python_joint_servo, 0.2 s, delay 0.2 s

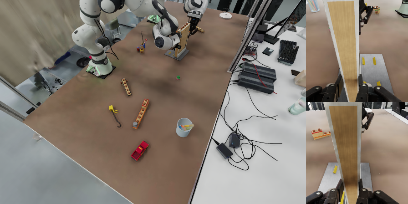R joints 0 30 37 -121 93 151 -142, 484 -65 133, 8 85 -53, 100 -9 2, 31. L joints 15 35 -45 -119 -61 148 128, 504 118 136, -8 -82 -57, -100 10 0, 31. Camera 850 -1135 850, -29 50 -82, 87 49 -1
right.servo_j([-0.004, 0.519, 0.638, -2.107, 1.624, 2.642, -2.481])
right.gripper.move(0.031)
left.servo_j([0.261, 0.615, -0.791, -2.082, -1.069, 2.577, 2.226])
left.gripper.move(0.031)

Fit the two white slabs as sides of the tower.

right.servo_j([0.005, 0.522, 0.638, -2.099, 1.620, 2.649, -2.472])
right.gripper.move(0.000)
left.servo_j([0.298, 0.645, -0.813, -2.078, -1.099, 2.547, 2.288])
left.gripper.move(0.000)
